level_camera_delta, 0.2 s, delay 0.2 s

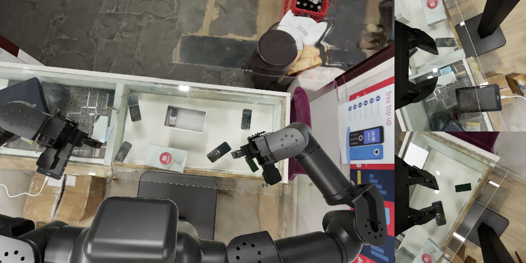R 198 921 61, -10 99 2, -91 -8 -41, 47. L -423 904 105, 0 100 0, -89 0 46, 67. Camera 1006, 1 99 15, 100 -1 0

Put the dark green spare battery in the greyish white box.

R536510478498491493501 L500500500500500500501
